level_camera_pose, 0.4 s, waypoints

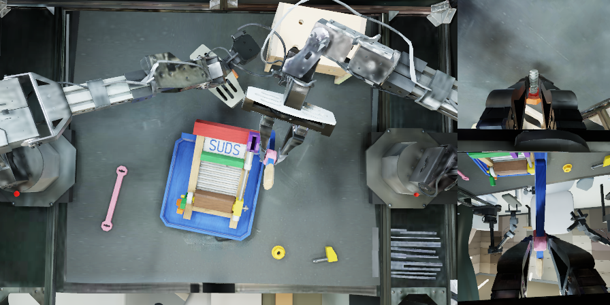R 85 575 19, -25 60 -75, 95 3 -30, 18. L 8 812 223, 25 95 20, -63 0 77, 10. Camera 859, 2 100 5, 100 -2 0
R521644255475560425595503470018 L502703306525595520437500577010

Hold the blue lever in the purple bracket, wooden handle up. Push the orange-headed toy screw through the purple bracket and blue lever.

R514643255469558425593501463000 L502703306525595520437500577000
